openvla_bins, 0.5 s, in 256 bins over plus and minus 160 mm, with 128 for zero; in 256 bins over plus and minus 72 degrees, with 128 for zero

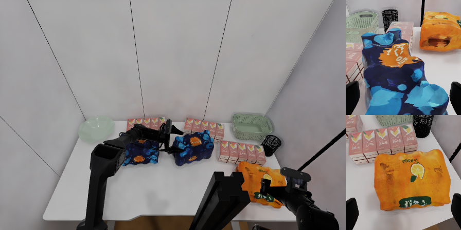R 380 257 628, 18 1 98, 95 24 -17, 99. L 41 135 888, 94 26 23, -4 74 -67, 98. Camera 891, 3 -70 -72

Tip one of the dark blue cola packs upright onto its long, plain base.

128 128 128 128 128 128 255 128 128 128 128 128 128 254
